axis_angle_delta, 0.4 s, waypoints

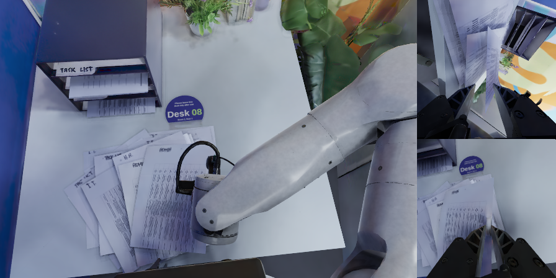R 245 -28 155, 35 1 -94, -19 -98 -8, 8. L 75 95 87, 89 -36 -28, 40 33 85, 34. Camera 95 -14 853, 35 -4 -93, -10 -99 0

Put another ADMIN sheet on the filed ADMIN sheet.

right position: -0.1 0.0 0.0; rotation: -0.60 0.69 0.40 0.1; gripper: 0.0
left position: 3.4 -0.9 -0.6; rotation: 0.77 -0.35 -0.54 2.4; gripper: 3.4
